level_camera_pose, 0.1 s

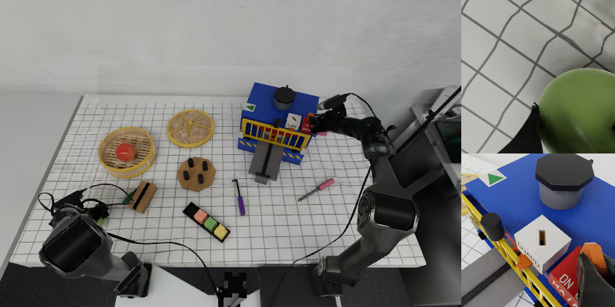R 306 657 584, -41 58 71, 86 -1 51, 9. L -468 868 284, -20 94 27, 81 0 59, 74. Camera 910, 2 84 55, 100 -2 0
R577664396459558571586499551009 L383717321480594527581500559074

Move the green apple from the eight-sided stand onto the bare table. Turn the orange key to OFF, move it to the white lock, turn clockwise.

R576664396458557571586500551000 L383717321480594527581500559062
